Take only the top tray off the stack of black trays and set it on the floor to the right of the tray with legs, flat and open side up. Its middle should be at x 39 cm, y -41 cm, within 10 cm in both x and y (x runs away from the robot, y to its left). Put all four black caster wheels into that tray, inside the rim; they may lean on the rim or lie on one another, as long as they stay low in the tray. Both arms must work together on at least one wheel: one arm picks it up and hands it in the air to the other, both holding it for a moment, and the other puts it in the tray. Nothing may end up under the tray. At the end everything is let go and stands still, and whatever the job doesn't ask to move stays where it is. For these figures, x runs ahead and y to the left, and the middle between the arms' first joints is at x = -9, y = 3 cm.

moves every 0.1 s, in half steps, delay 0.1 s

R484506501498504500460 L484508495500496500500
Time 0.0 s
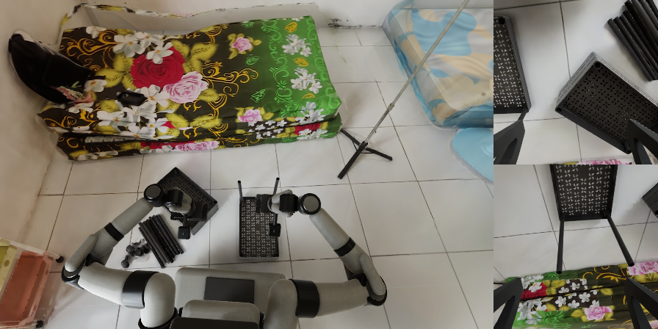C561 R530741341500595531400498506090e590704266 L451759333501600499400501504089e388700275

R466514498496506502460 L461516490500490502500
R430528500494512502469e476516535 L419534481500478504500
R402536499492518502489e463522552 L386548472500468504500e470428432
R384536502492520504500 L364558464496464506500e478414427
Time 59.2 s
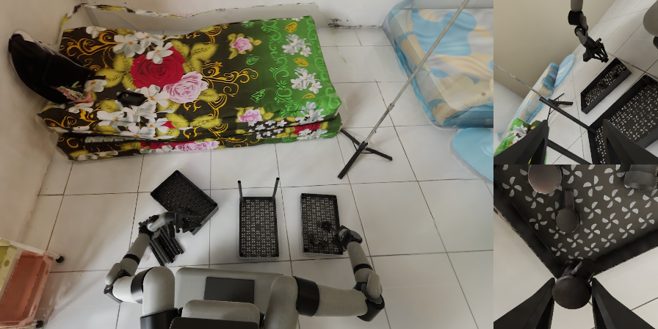C561 R615822324501600503555497583031e591714258 L458772334600499495497576435047e400743269

R504512502
R502504504
R500500504
hold
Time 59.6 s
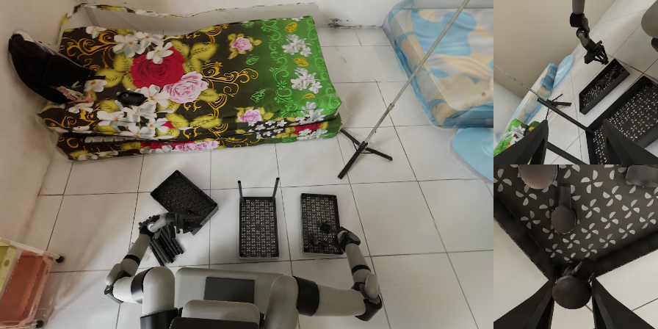C561 R616824324503600504555495584031e590716258 L458772334600500494497576435047e400743269

hold
hold
hold
hold
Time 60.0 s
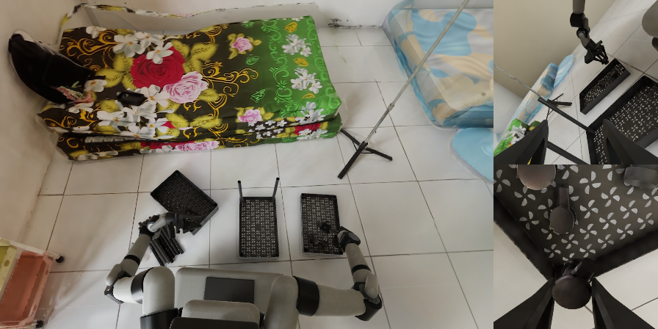C561 R617824324504600504554495584031e590716258 L458772334600500495497576435047e400744269

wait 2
R500514500
R500528500
R496548498
R492558498
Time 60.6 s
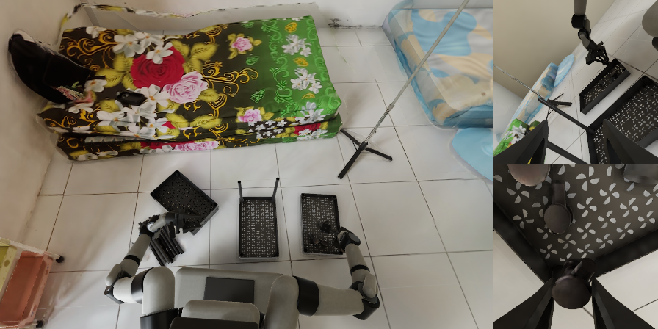C561 R618828324504600504554494584031e589720259 L458772334600500495497576435047e400744269

R490552499
R488542501
R494526502
R496516502
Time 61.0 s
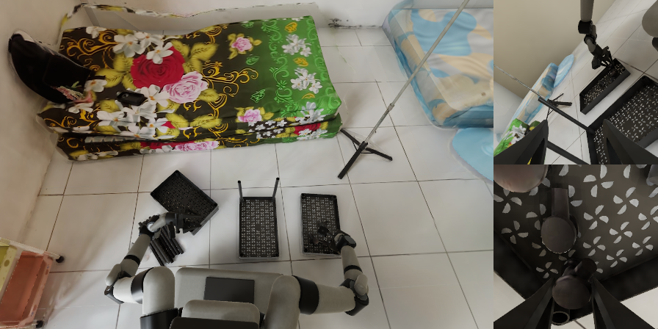C561 R617837324504600504554495584031e586726261 L458772334600500495497576435047e400744269

R498508502
hold
hold
hold
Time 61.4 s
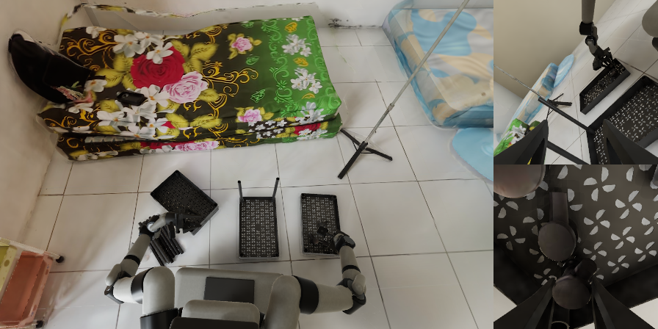C561 R617838324504600504554495584031e585728262 L458772334600500495497576435047e400744269

R498500500500500500524
R498500500500500500524
R500498500500500500522
R500500498500500500505
hold
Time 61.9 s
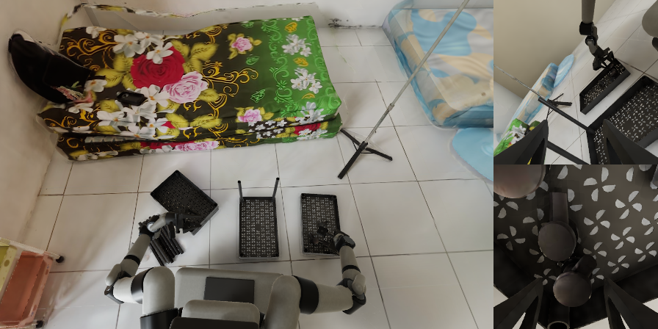C561 R617838324504600504554495584054e585727262 L458772334600500495497576435047e400744269

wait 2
R500484502
R500468502
R506430500
R514398499
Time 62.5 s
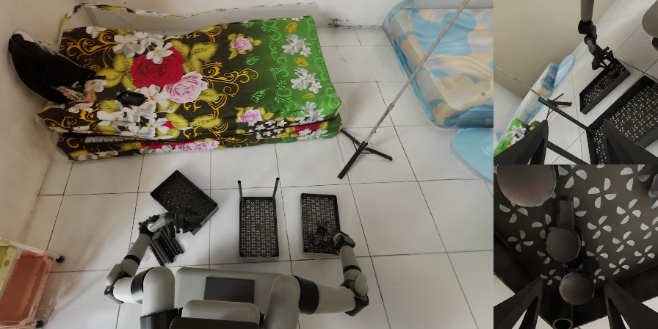C561 R614833323501600503554496584054e588722260 L458772334600500495497576435047e400744269

R520382507
R524386503500502494500
R516408499
R508430496
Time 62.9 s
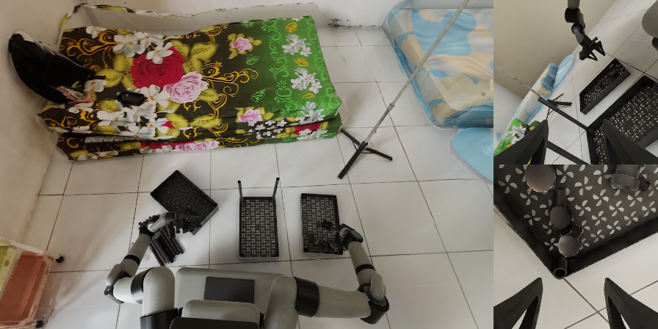C561 R616811326504600506554493584054e592708256 L458772334600500495497576435047e400744269

R506454494
R504472494
R504488494
R500494496
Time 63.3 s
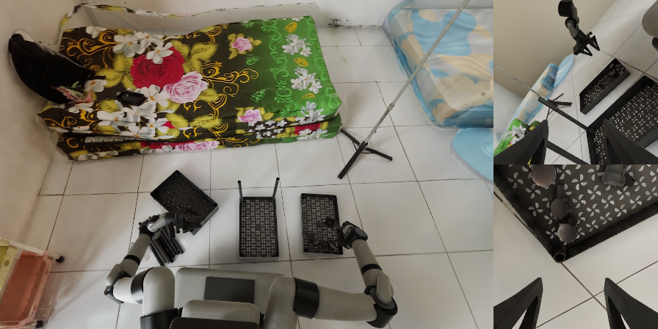C561 R617805325505600505554493584054e593702254 L458772334600500495497576435047e400744269

R500498494
R500498494
R502498496
R502498496
R502498498
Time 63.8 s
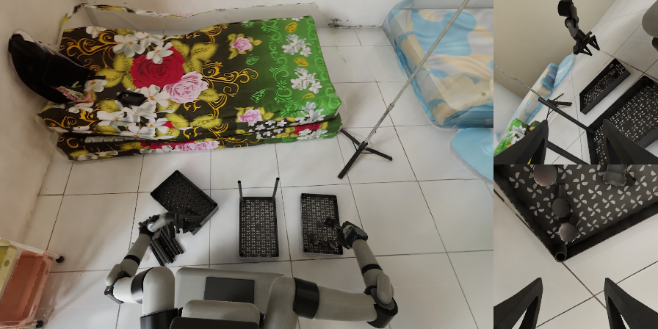C561 R617805325504600505554494584054e593701254 L458772334600500495497576435047e400744269

hold
hold
hold
hold
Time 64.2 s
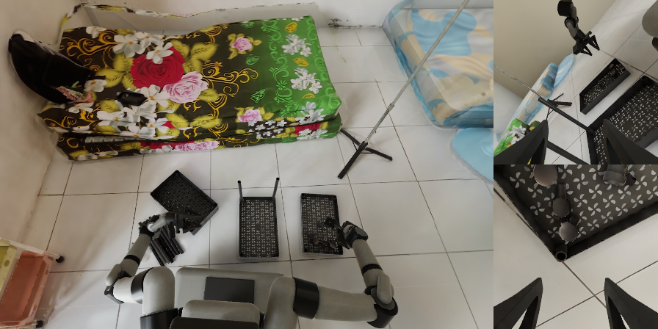C561 R617805325504600504554494584054e593701254 L458772334600500495497576435047e400744269

hold
hold
hold
hold
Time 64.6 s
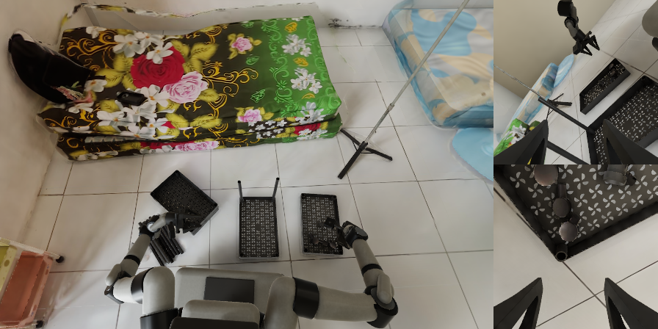C561 R617805325504600504554494584054e593701254 L458772334600500495497576435047e400744269

hold
hold
hold
hold
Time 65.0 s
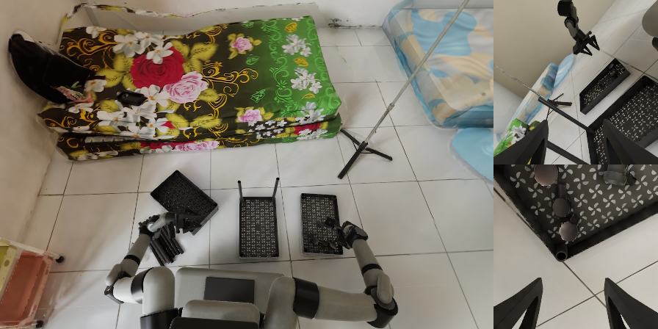C561 R617805325504600504554494584054e593701254 L458772334600500495497576435047e400744269

done
